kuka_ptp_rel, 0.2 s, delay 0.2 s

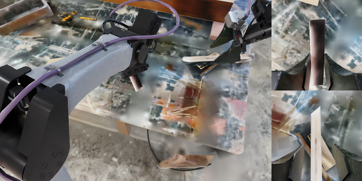R joints 7 155 145 -79 -62 -93, 496 -119 67, -10 88 -46, 99 13 5, 58. L joints -25 106 79 -38 -24 -46, 394 175 91, 52 21 -83, 42 -91 4, 25. Camera 45 115 624, 46 7 -89, 6 -100 -4

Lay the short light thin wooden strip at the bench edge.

R: PTP_REL {A1 0.01, A2 -0.70, A3 -1.31, A4 0.87, A5 0.03, A6 0.01}
R: GRIP(57.3)
L: PTP_REL {A1 -8.40, A2 1.38, A3 0.27, A4 2.82, A5 1.40, A6 1.08}
L: GRIP(0.0)
